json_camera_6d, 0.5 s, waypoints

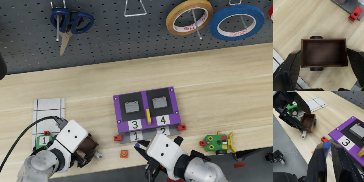R 8 125 679, -77 -24 59, 50 -81 31, 9. L -135 130 757, 38 -17 91, 77 60 -21, 65. Camera 787, 0 -35 -94
{"right": {"position": [0.008, 0.125, 0.679], "rotation": [-0.404, -0.535, -0.741, 0.500, -0.808, 0.311], "gripper": 0.009}, "left": {"position": [-0.135, 0.130, 0.757], "rotation": [0.515, -0.780, -0.355, 0.769, 0.604, -0.209], "gripper": 0.065}}

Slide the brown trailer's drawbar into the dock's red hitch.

{"right": {"position": [0.008, 0.125, 0.679], "rotation": [-0.403, -0.536, -0.742, 0.501, -0.808, 0.311], "gripper": 0.000}, "left": {"position": [-0.131, 0.126, 0.753], "rotation": [0.206, -0.926, -0.317, 0.964, 0.248, -0.095], "gripper": 0.053}}
